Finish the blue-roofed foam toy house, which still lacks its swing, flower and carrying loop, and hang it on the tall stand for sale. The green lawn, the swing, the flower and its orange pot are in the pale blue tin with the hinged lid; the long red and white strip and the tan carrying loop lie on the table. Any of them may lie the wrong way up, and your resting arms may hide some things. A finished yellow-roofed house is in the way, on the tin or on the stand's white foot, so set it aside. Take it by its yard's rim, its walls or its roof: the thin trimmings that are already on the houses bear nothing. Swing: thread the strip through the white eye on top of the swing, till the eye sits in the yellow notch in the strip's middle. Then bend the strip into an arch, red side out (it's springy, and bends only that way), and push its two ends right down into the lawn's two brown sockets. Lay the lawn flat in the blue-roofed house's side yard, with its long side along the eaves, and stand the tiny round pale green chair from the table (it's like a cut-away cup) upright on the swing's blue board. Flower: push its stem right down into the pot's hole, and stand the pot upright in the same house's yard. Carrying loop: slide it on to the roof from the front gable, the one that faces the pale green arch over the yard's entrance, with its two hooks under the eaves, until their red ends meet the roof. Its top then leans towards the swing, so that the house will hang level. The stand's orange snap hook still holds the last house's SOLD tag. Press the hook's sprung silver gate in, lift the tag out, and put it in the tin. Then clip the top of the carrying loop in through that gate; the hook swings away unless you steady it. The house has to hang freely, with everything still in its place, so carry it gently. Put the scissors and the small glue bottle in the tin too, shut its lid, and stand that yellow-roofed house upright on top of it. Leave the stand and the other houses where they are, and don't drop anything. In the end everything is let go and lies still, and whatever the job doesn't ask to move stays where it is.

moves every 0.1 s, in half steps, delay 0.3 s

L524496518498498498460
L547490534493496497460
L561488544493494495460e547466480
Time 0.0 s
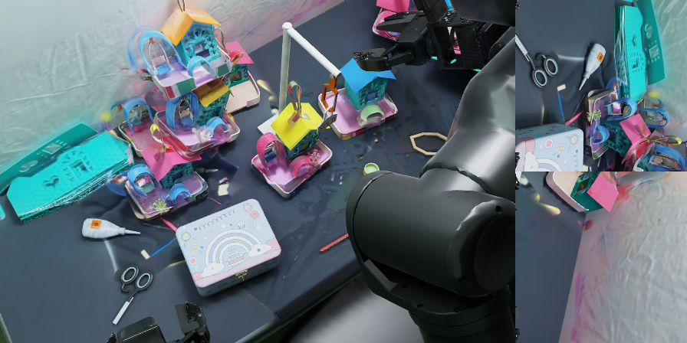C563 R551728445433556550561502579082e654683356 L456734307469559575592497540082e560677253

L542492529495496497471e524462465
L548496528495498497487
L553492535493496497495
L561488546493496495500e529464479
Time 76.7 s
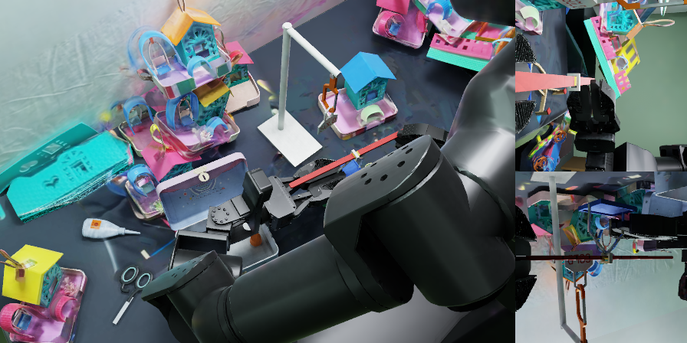C563 R566729388405494529508400504004e679666377 L540737373586509549550499413003e490674290

hold
hold
hold
hold
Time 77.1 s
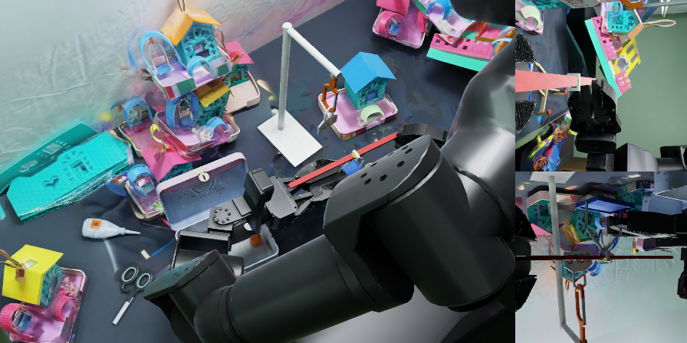C563 R566729388405494529508400504004e679666377 L541738374586509550550499413003e490674291

L498500502500498500518
L498500502500498500518
L498500502500498500515
L500500502500500500507
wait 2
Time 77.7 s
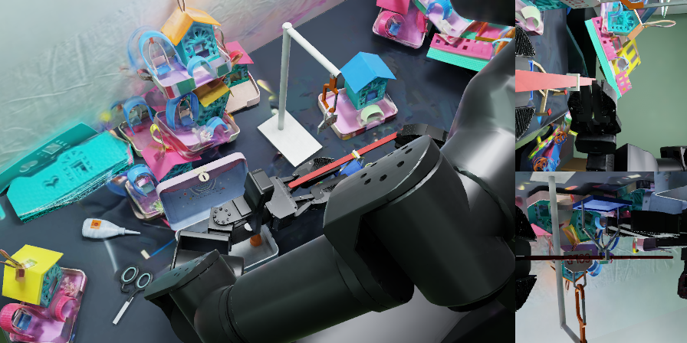C563 R566729388405494529508400504004e679666377 L541738374586509550550499413015e490674291

hold
hold
L489498496
L480498489
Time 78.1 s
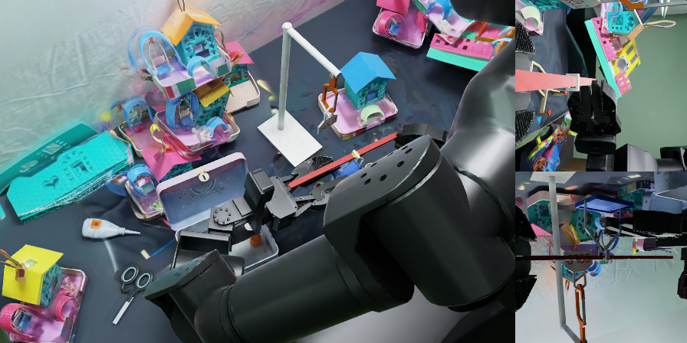C563 R566729388405494529508400504004e679666377 L541738374586509550550499413019e490674291

L475498482
L475498484
L484504480502488512508
L494508477504476524508
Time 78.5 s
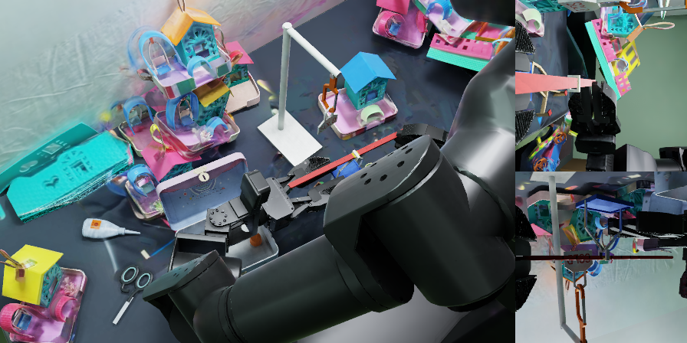C563 R566729388405494529508400504004e679666377 L538738373586509550550499414019e490674290

L499510470505472528507
R500500500500502500497 L501508473505474526500
R500502500 L502508475503474526500
R500504500500502498497 L499506480503472528500
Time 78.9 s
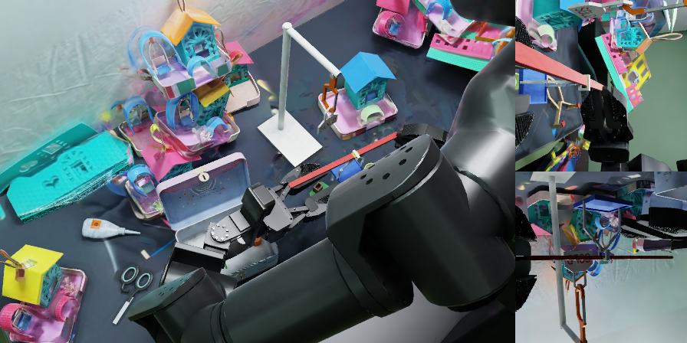C563 R566729388405494529508400504004e679666377 L535739370578517560560507420025e487669282

R500504500500504498497 L497506482503472528500
R500502500 L497506484505474528500e510472441
R502504498502504498497 L498506486503474528500e513478447
R504506497 L498506488503474528500
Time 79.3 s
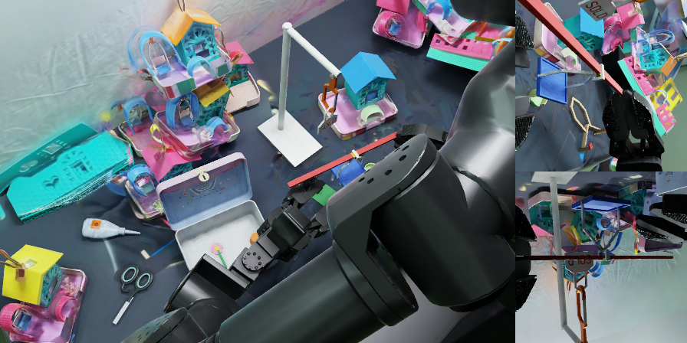C563 R566730389405494531508400504004e678666376 L535742366560530575572522434027e484661269

R501506496500504498497 L496504490503474528500
R502508498500504498497 L497506492503474528500
R501508496500506498497 L497504494503474528500
R502508498501506496497 L499504496501476528500
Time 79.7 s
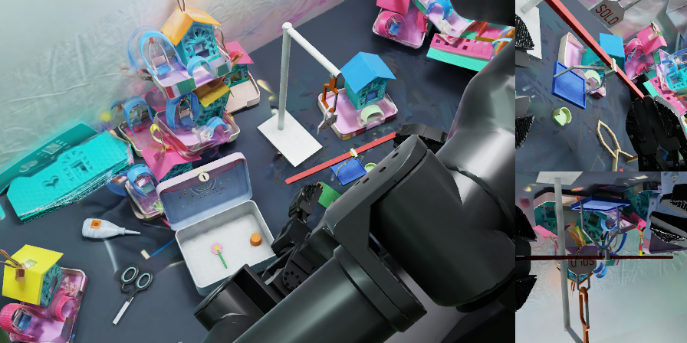C563 R566730389406494533507400503004e678667374 L533744363537538585576539449027e486656259

R501508496501506496497 L498504498501476528500
R501508496502506498497 L498502502503476530500
R501510494500506498497 L501502504503476530500
R501510496500508498497 L499502506501476530500
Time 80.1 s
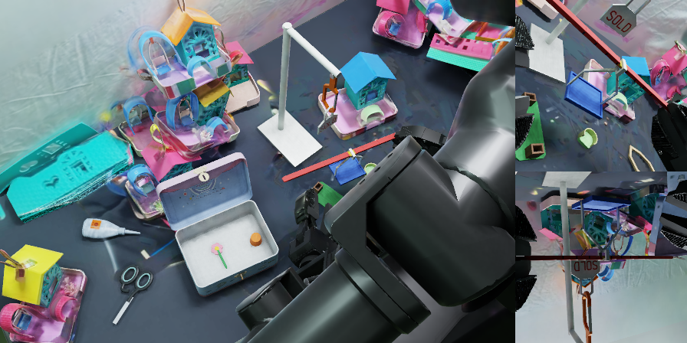C563 R566732389408496538505400502004e677668371 L530746363508543590573559466027e490658256

R500510498501508496497 L498500511501478530500
R499510496501508496497 L498498513503478530500
R501510496501508496497 L497496515504480532500e559556514
R501510496502508498497 L497496517504480532500e566558517
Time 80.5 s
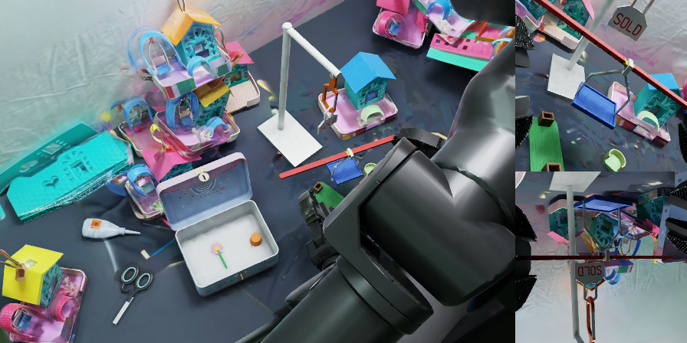C563 R565733389409497542504400502004e676669368 L528747364486541590564573477027e495664257

R501512496502508498497 L493494516504478534500
R499510496501506496497 L495492517504480534500
R497508496501506496497 L497488519504482536500
R498508498500506498497 L498486521504482536500
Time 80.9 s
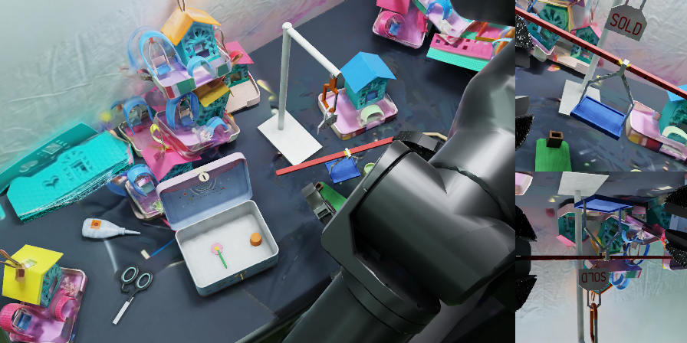C563 R565735389412498548503400501004e674670364 L527746367464533587547587487027e506675261

R499506496500506498497 L501482518504484534500
R500504500 L500480514505488530500
R500504498502504500497 L502486510504492524500
R500504498 L501488506503492518500
